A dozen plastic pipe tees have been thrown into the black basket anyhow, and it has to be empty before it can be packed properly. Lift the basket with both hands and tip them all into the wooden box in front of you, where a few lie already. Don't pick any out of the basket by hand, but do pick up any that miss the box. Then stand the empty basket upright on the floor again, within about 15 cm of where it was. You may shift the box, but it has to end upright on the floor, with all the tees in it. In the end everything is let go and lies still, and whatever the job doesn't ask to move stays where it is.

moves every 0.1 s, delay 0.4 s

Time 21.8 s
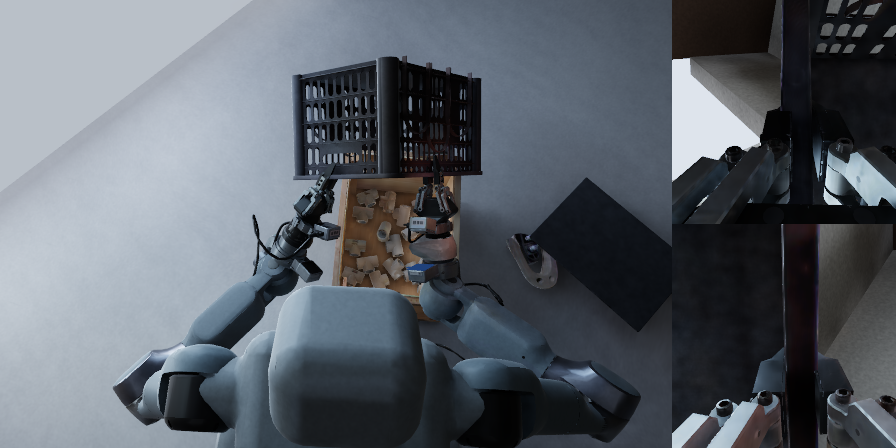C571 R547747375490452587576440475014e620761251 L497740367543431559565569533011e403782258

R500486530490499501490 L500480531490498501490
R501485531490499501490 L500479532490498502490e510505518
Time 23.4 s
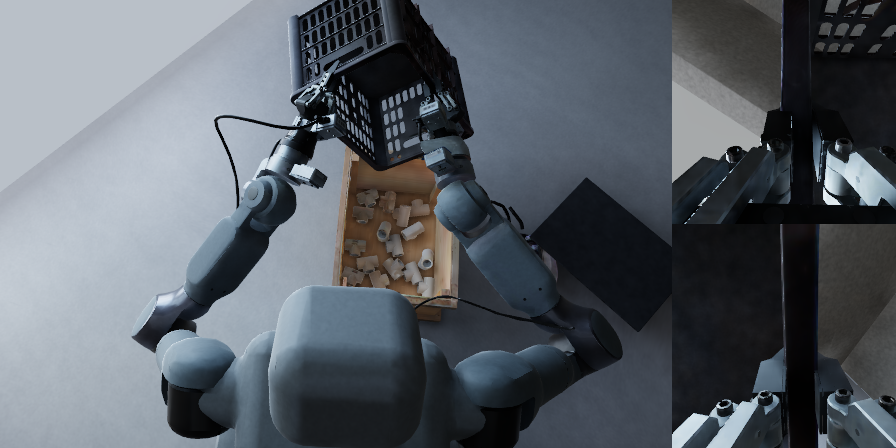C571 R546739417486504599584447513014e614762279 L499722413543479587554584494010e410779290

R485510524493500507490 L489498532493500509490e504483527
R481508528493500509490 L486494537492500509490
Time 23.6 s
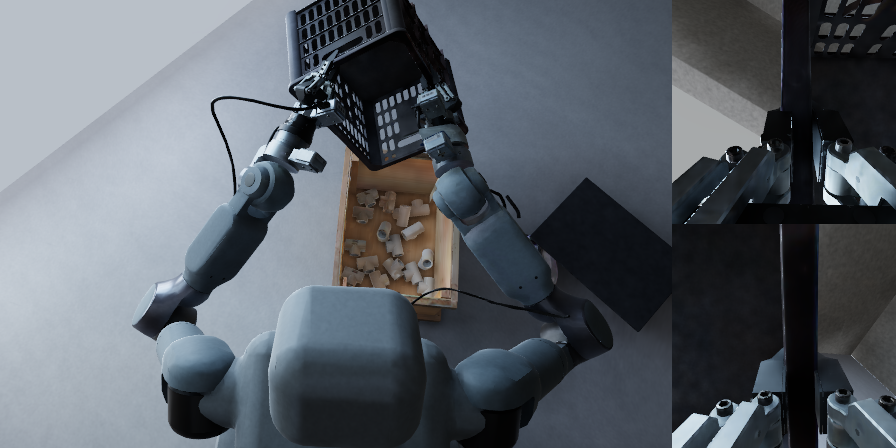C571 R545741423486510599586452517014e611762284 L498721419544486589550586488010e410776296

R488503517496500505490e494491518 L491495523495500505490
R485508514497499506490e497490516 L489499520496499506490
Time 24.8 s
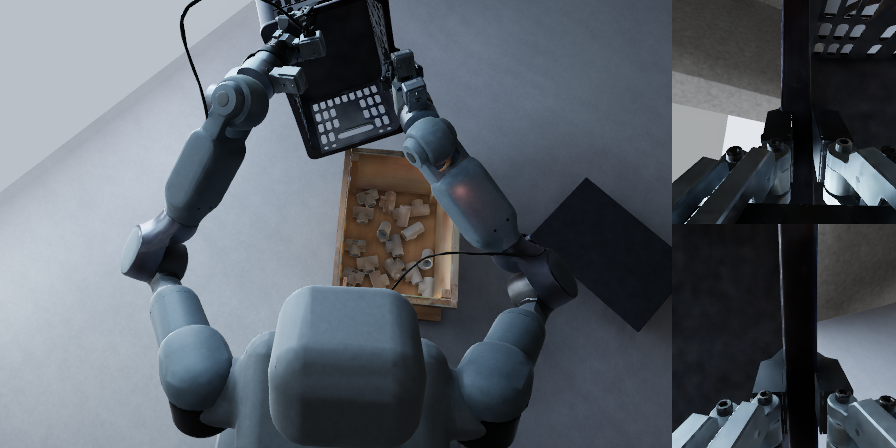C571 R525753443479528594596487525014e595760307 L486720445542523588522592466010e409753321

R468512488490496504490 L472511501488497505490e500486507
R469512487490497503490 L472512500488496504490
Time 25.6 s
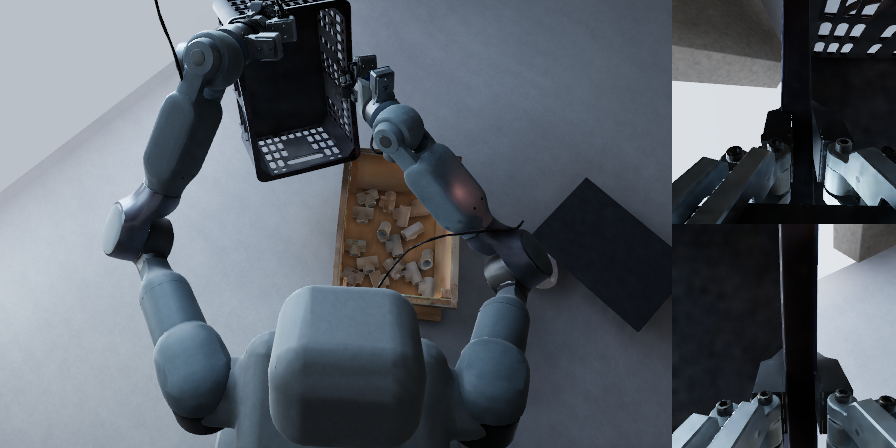C571 R500767436467551579594513531014e585756316 L468729448530555578509580441010e405739327

R474514472489498499490e494487511 L472523486488498500490e484488494
R483506484495498499490 L481512492492499500490e486487495
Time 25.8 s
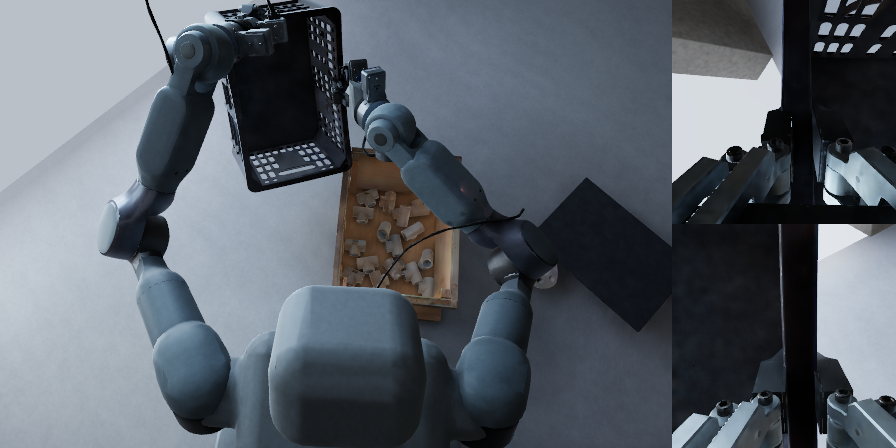C571 R496769432466556575594516531014e586753319 L464732447529561574509575435010e404737327

R485507482495499499490 L482515490492499499490
R484512473492500498490e496491507 L481523485490499498490
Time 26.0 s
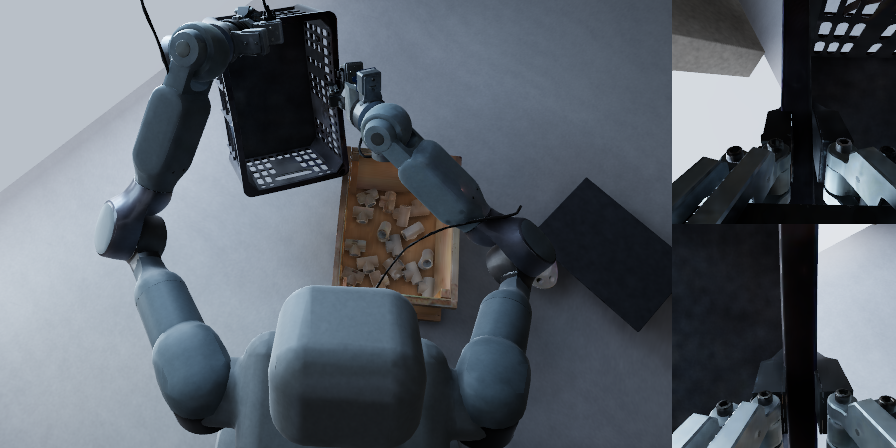C571 R493772429465561572594518530014e585751320 L461735445528565571509572431010e403736327

R479515468490499499490e496488509 L476528482489499498490
R487507481495498499490 L483517489493499499490e486491491
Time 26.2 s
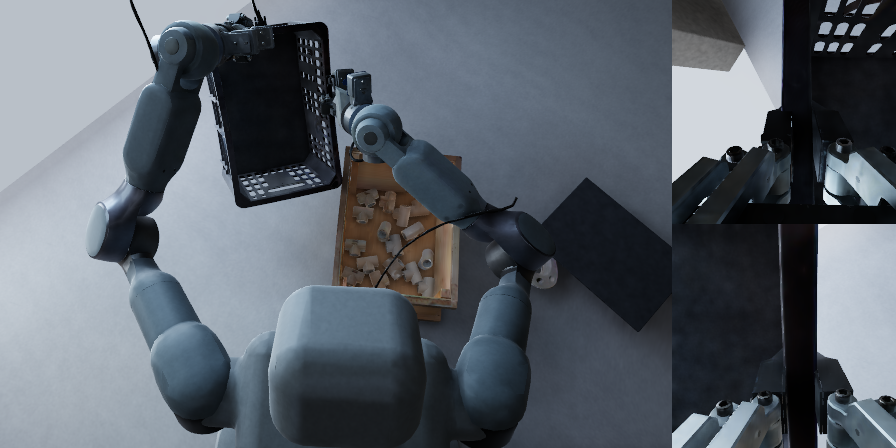C571 R489774424465566567594519530014e584749322 L456739443528569566510567426010e400734326

R488508480495499498490 L485519488493499498490e484490490
R487512472493500498490e496490507 L484525483491500498490
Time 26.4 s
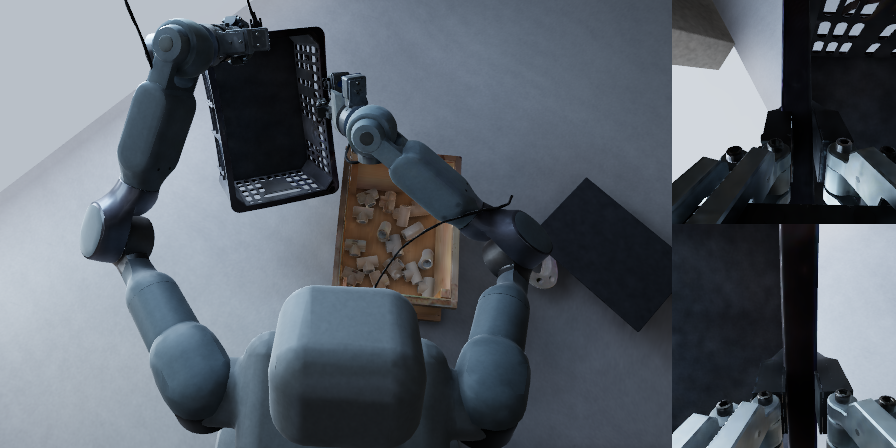C571 R487776420466570563594520528014e583748323 L454742441529573563510563423010e398733325

R485516468492500498490e497487508 L481531480489500497490
R490509480495500498490 L487521487493500498490
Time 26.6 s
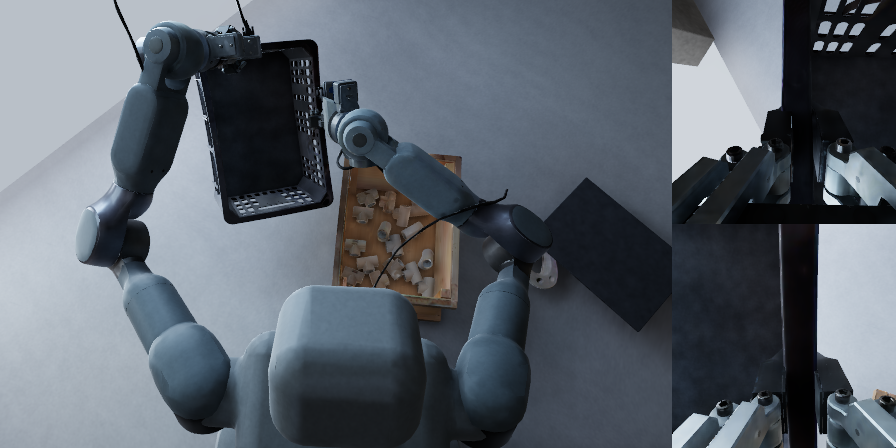C571 R484779415467574559594521527014e582746324 L451747437530576558511557419010e396733323

R491509480496500498490 L488521487494500498490e488494490
R491513473494501497490e497489506 L489527483492501497490e485493488
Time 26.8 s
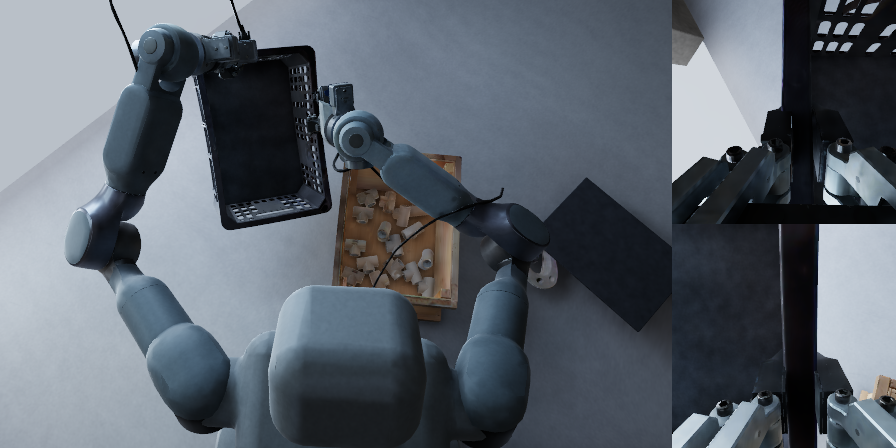C571 R482781411469577555595520525014e581745325 L449750435531578554511553416010e393732321

R489518468492501498490e496486508 L487533478490501497490
R493509481496500498490 L490521487494500498490
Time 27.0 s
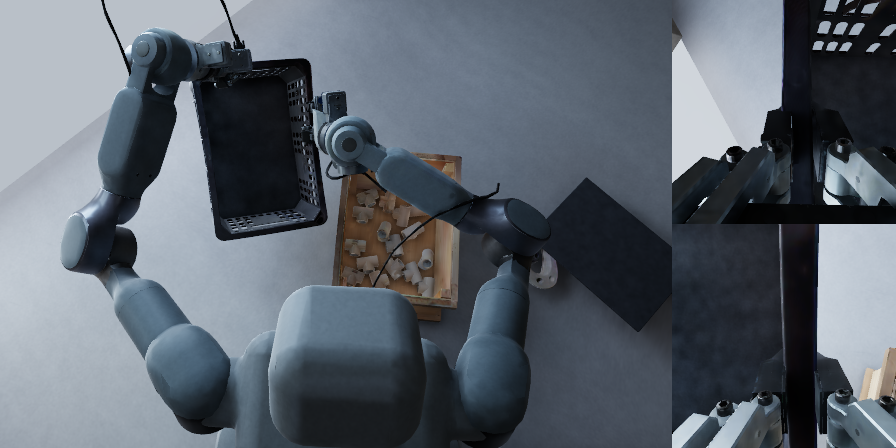C571 R481784405470581551595520523014e581743327 L447756431533581549511548413010e391732319

R494511480497501498490 L492522486494501498490
R494514475495502497490e496489506 L493527483493502497490e491497491
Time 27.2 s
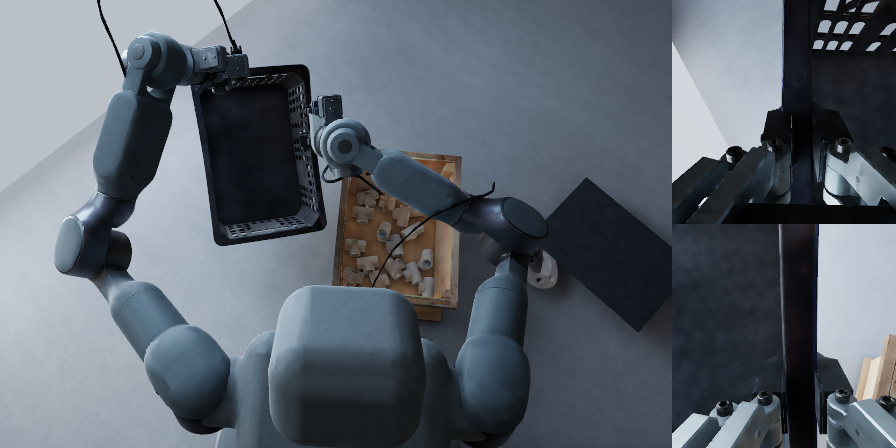C571 R480787401473584548596519521014e580742328 L446760429536582545511544411010e389732317

R492519469493501497490e495486507 L491535478491502497490e490497489
R494510482497500498490 L492523486494500498490
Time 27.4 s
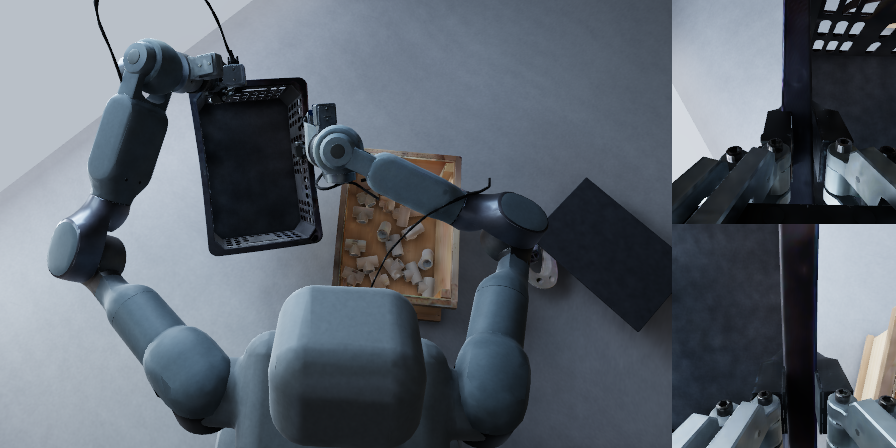C571 R479790395475587543596518519014e579739329 L444765425538583541511539409010e387732315

R496511482497501498490 L495523487494501498490
R496516476495502498490e495490505 L496530483493502497490
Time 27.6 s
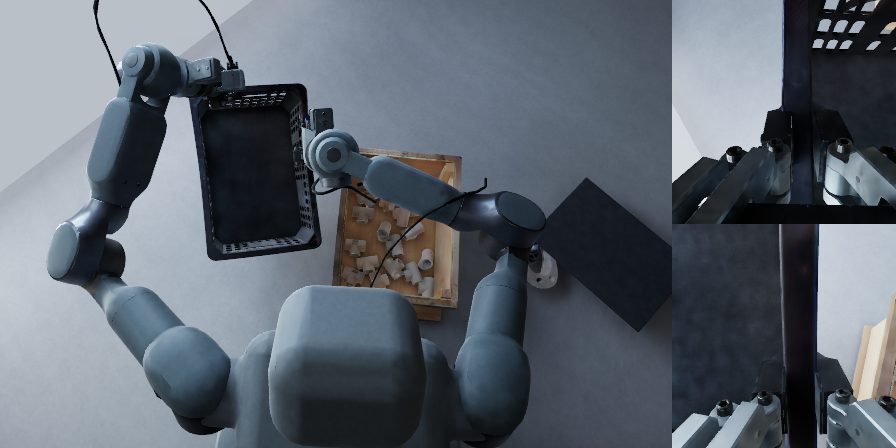C571 R478792392478588541597517517014e579738330 L444769423540584537510536407010e386732314

R495520471494502498490e494487506 L495537479492502497490e494501492
R496512482497500498490 L494524485494501498490e494495494
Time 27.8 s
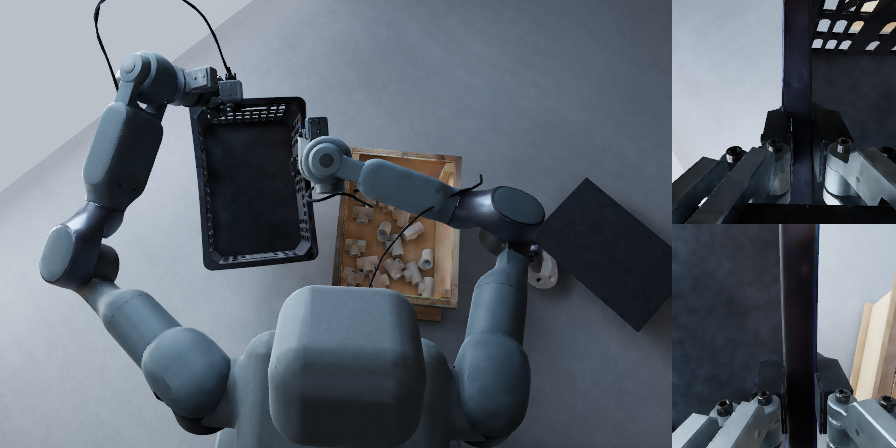C571 R478796386480591537598515515014e578736331 L443775419542585533509532406011e384732312

R494512482497500499490 L494523486494501499490
R496515479496502498490e493492504 L497528484494502498490
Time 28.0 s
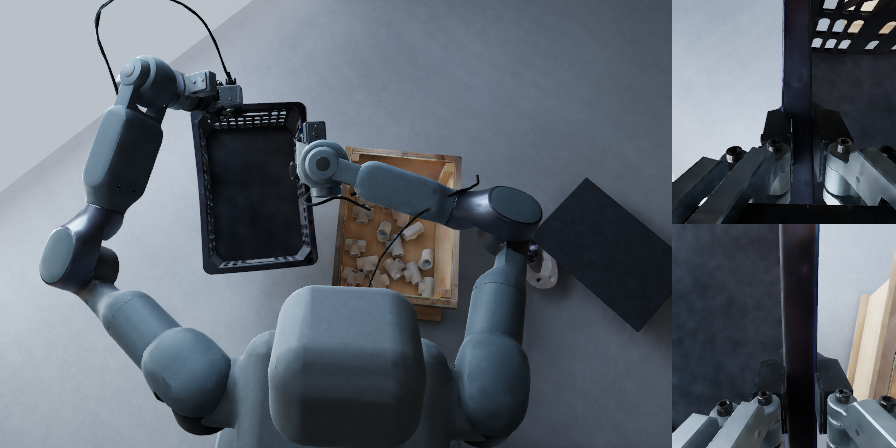C571 R478798383483592535598514512014e577735331 L444779417545585529508529405011e383733311

R497522473495502497490e491491505 L498537479493502497490
R497513484 L496525486495501498490
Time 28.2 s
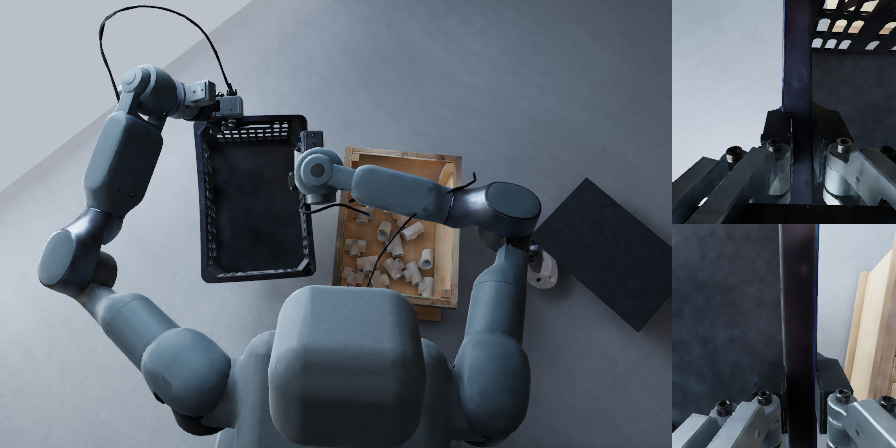C571 R478802378486594531599512510014e576733332 L444786413547585525507524403011e382734310

R496513484498501499490 L497524487495501498490e498499498
R496518480496502499490 L498530485494502498490e499500498
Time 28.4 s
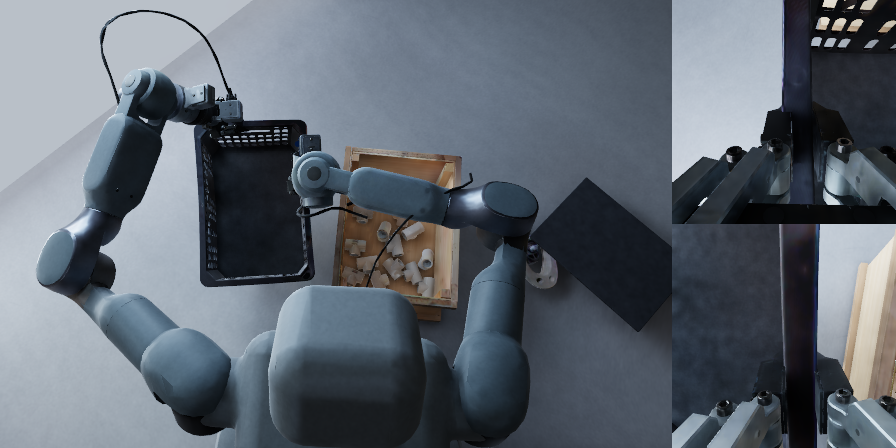C571 R477805375487595529599511508014e575732333 L444789411549585522506522403011e382734309

R495524475495502498490e491502501 L497538480493502498490
R496515484497501499490e493495503 L497526486495501499490
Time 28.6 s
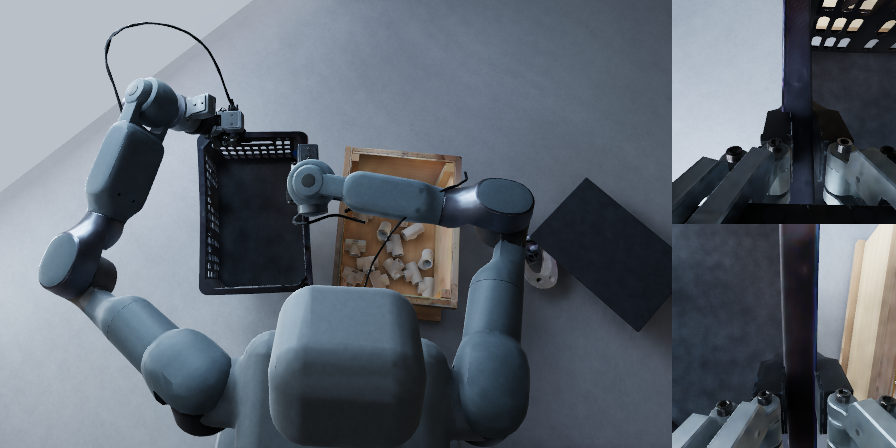C571 R478809370490596526599508506014e574731334 L444796407551584518504518402011e382735308

R497515487498500499490 L497525488495500499490
R497520485497501499490 L499530488496501498490
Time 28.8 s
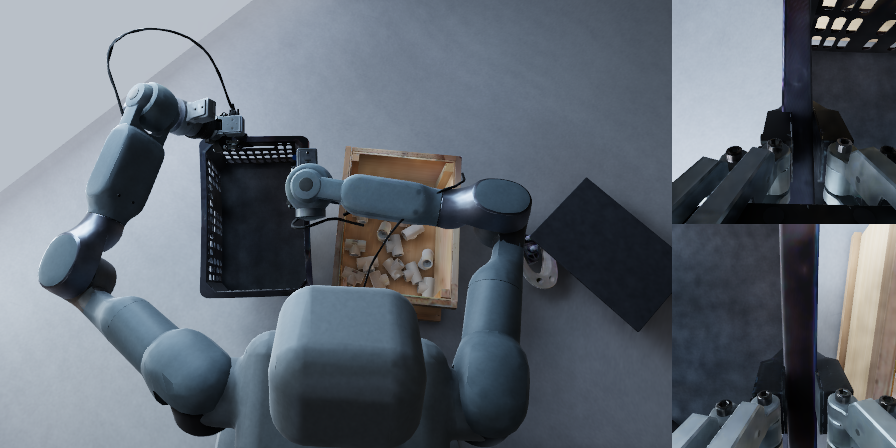C571 R478811368492597524600507504014e573731334 L445800406553583515503516401011e382736307

R497526479496502499490 L499539483494502498490
R496517485 L498527487495501499490
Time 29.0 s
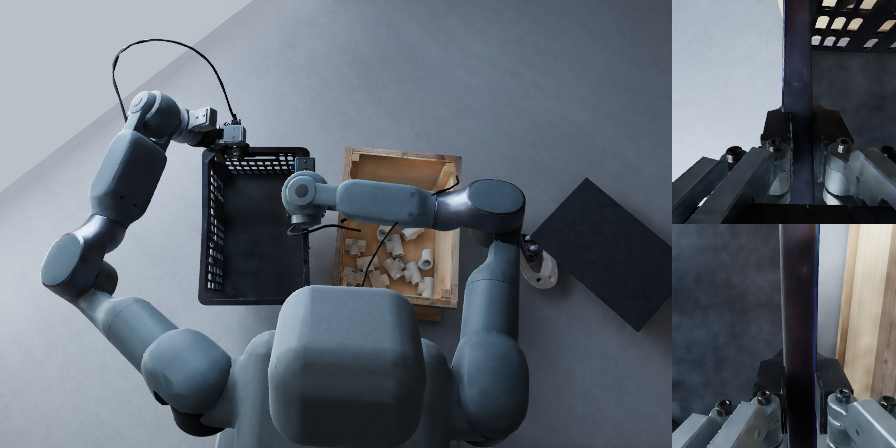C571 R478816363494598521600505502014e571732334 L445806402554583511502512401011e382737307

R496518488498500500490 L496526489496500500490e502502502
R495524487498501499490 L497532489496501499490e504504503
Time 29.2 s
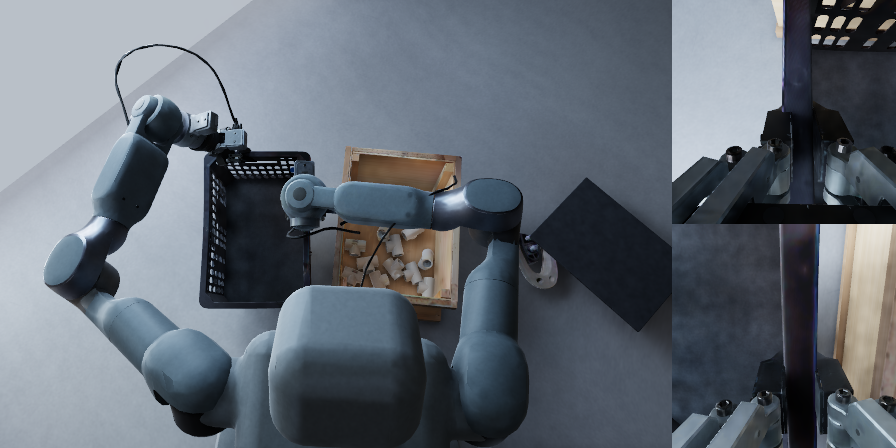C571 R478819361496598519600504501014e570732334 L446810401556583510501511401011e383739307

R495530483497502499490 L497539485495502499490
R496519489 L496527490496501500490
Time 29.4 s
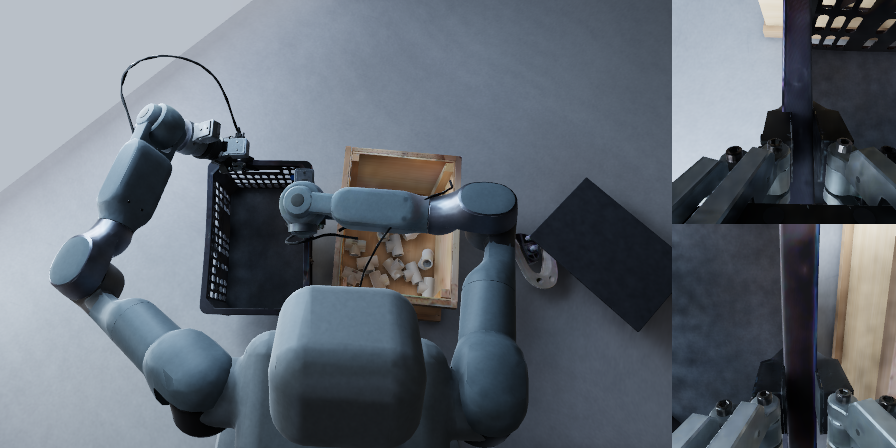C571 R478824358498599517600502499014e569735334 L447817398557582506499508400011e384741307

R496519492 L496525492497500500490
R495521493499500501490 L495526493
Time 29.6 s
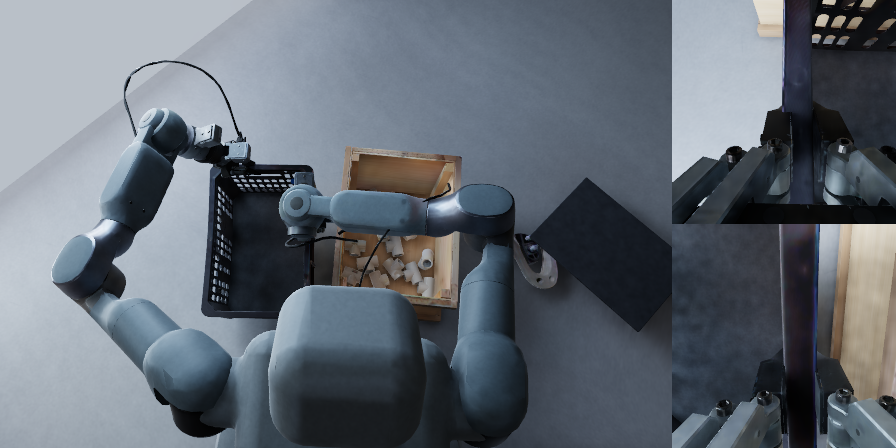C571 R479827356499599515600501499014e568737333 L448821397558581505499507400011e385742307

R495523490 L495529490497500500490
R495518493 L495523493497500500490
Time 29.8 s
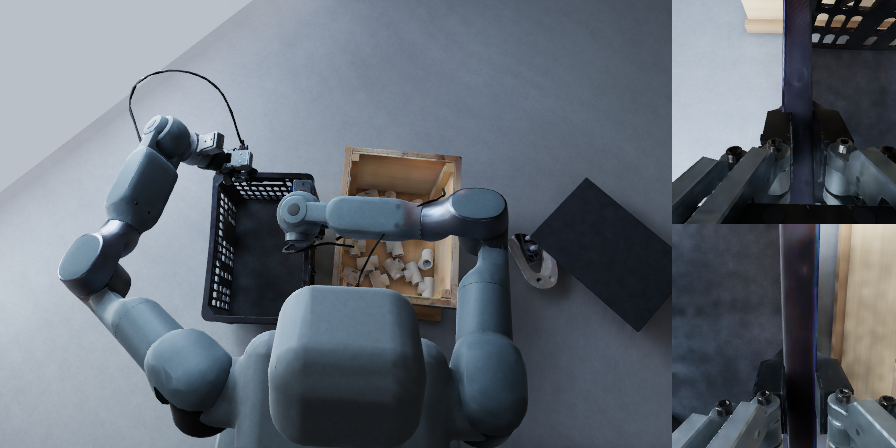C571 R479833353501599513600500497014e566739332 L448828394559581502497505400011e386743308

R495511496 L495516495
R494510495 L494514495
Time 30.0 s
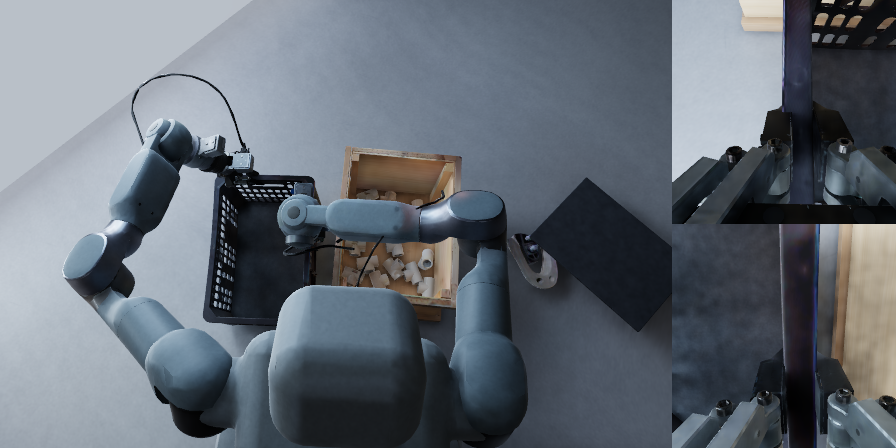C571 R479836353501599513600499497014e566741332 L448832394560580502497505400011e388745309

R494511495 L494514495
R495511495 L495514495
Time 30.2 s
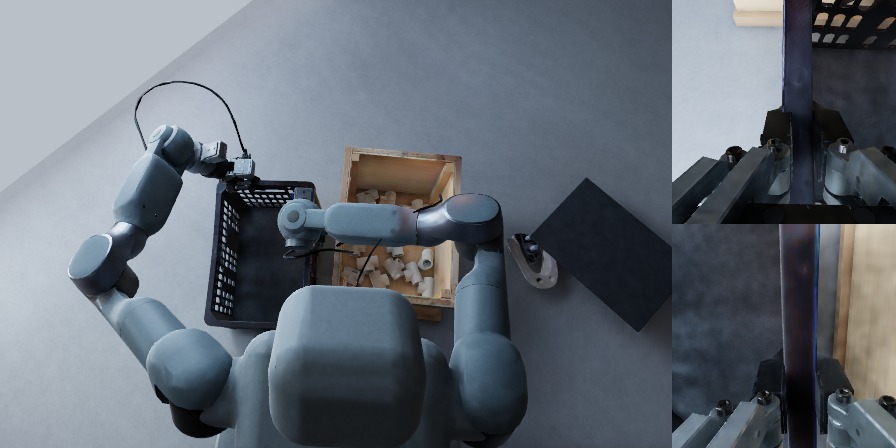C571 R479840351501599512600499496014e565743331 L449837393560580501496504400011e389747309

R495509495 L495512495
R494508495499500501490 L495511495e502498504
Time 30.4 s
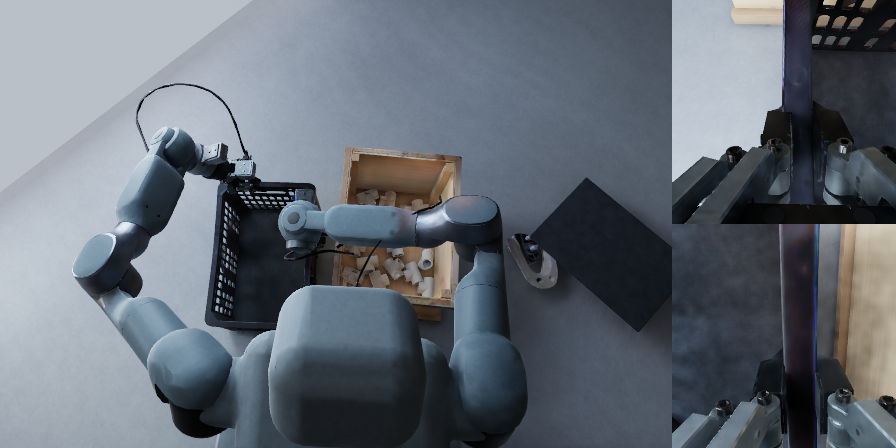C571 R479842351501599512600499496014e565744331 L449839393560580501496503400011e390748309

R494508495 L494511495e502497504
R494508495 L494510494
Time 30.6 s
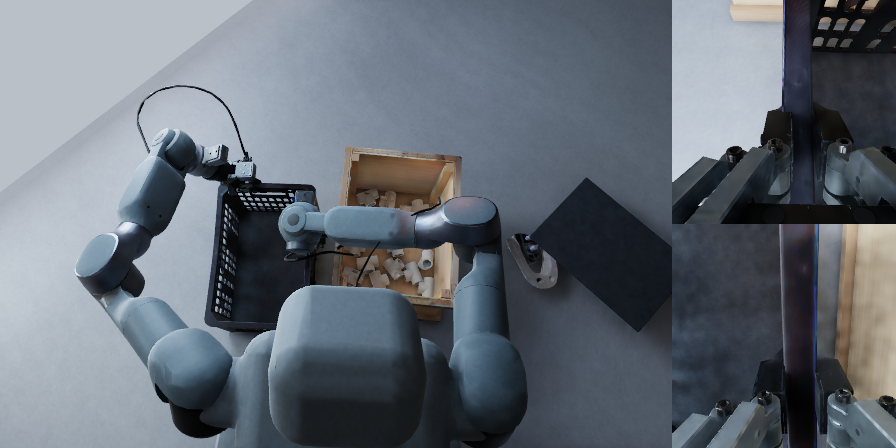C571 R479844351501599512600499496014e565745330 L449841393560580500496503400010e391748310

R494507495 L495510495
R494506495 L495508495
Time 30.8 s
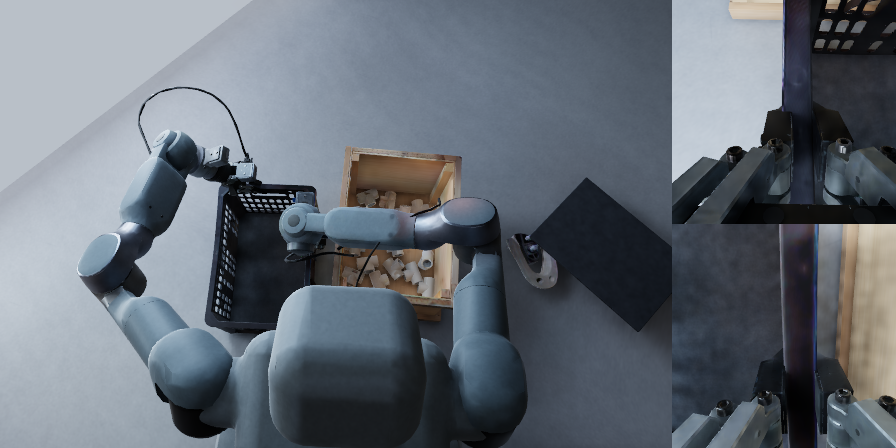C571 R479846351502599512600499496014e564745330 L449842393560580501496503400011e391749310

R493504494 L495507494
R493504493 L495506494
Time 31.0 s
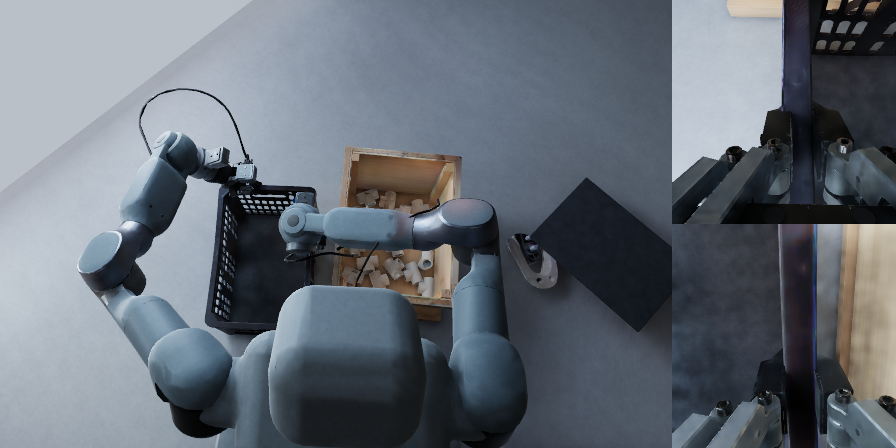C571 R479847351502599512600499496014e564746330 L449844393560580501497503400011e392748311

R493504493 L495506494
R494503493 L496505494
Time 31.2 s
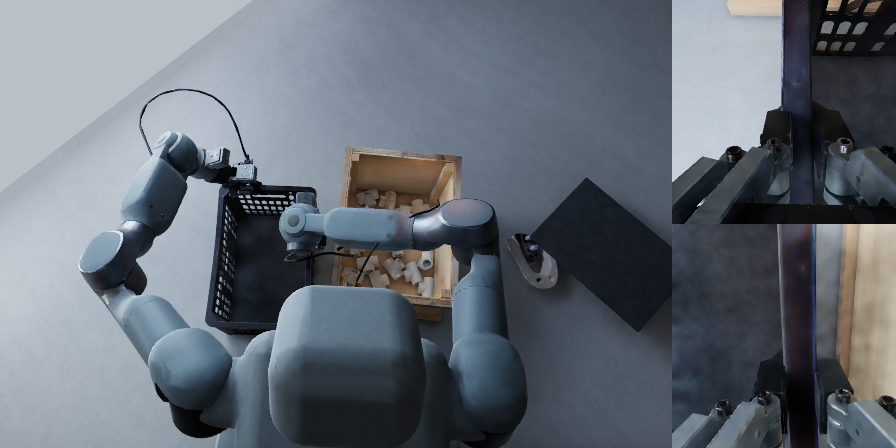C571 R479847351502599512600499495014e564746330 L449844393560580501497503400011e392748311

R495502494 L497503496
R495502495 L497503496
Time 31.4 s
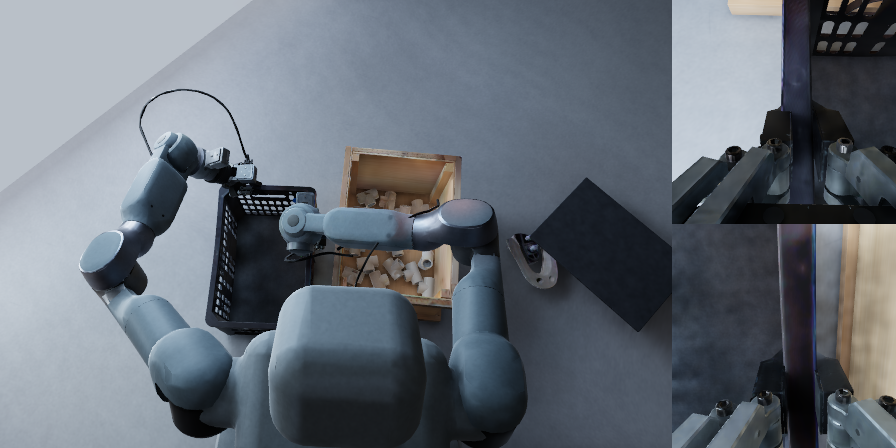C571 R479848352502599512600499495014e564746330 L449844393560580501497503400011e392748311

R496502496 L498502497
R496502496 L498502498
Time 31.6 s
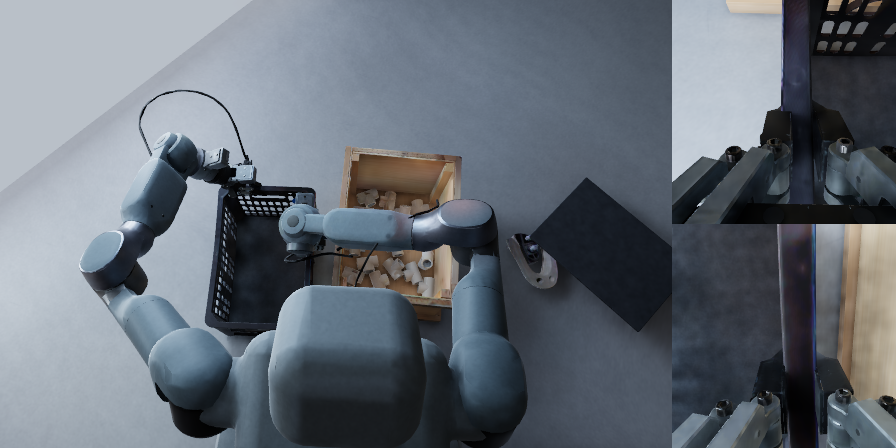C571 R479848351502599512600499496014e563746330 L448845392560580500497503400011e392748311

R497501497 L499501498
R497501497
